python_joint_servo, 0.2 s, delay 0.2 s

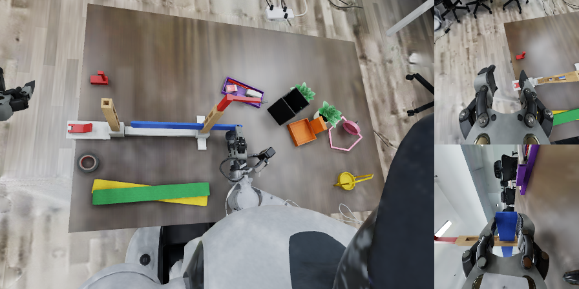R joints -80 -65 27 -88 12 -24 -60, 395 -89 75, 100 0 0, 0 1 -100, 44. L joints -33 20 35 -108 12 -10 -24, 434 490 270, 82 -16 -56, -19 -98 0, 47. Camera 141 208 875, 24 -26 -94, -6 -96 26
right.servo_j([-1.395, -1.136, 0.463, -1.535, 0.212, -0.416, -1.051])
right.gripper.move(0.044)
left.servo_j([-0.567, 0.354, 0.609, -1.887, 0.209, -0.177, -0.413])
left.gripper.move(0.047)

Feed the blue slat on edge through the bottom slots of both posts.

right.servo_j([-1.386, -1.182, 0.453, -1.507, 0.193, -0.402, -1.064])
right.gripper.move(0.000)
